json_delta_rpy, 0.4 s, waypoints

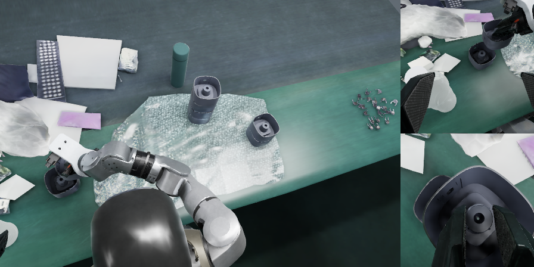R 326 141 110, 48 47 -74, 70 -72 0, 23. L 162 283 272, 76 -29 -58, -35 -94 1, 82. Camera 2 -4 865, 37 -26 -89, -32 -94 14

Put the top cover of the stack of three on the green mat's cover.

{"right": {"position": {"x": -9.5, "y": 32.5, "z": -4.2}, "rotation": {"roll": -0.4, "pitch": -0.3, "yaw": 3.5}, "grip": 0.00}, "left": {"position": {"x": 0.1, "y": 0.1, "z": 0.1}, "rotation": {"roll": 0.1, "pitch": 0.0, "yaw": 0.0}}}
